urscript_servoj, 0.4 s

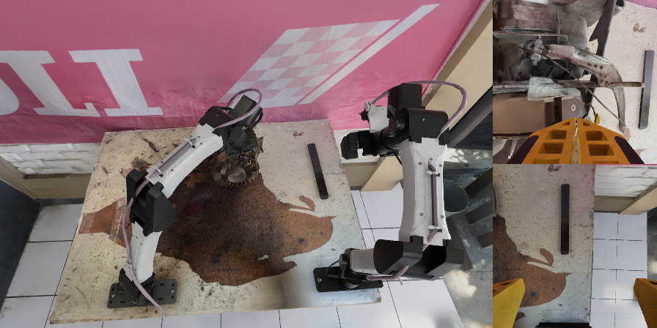R joints -12 76 97 -84 -5 -12, 270 -351 320, 46 -1 -89, 2 -100 1, 94. L joints -44 122 125 -67 -9 -50, 383 -25 217, 43 -19 -88, 9 -96 25, 0. Camera -162 -6 917, 56 -2 -83, -7 -100 -2
servoj([-0.2037, 1.3314, 1.6976, -1.4745, -0.0849, -0.2025]) # right
rq_move(0) # right
servoj([-0.7677, 2.1304, 2.1846, -1.1668, -0.1498, -0.8747]) # left
rq_move(255) # left

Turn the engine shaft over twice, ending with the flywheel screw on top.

servoj([-0.7681, 2.1542, 2.2046, -1.1864, -0.1441, -0.8779]) # left
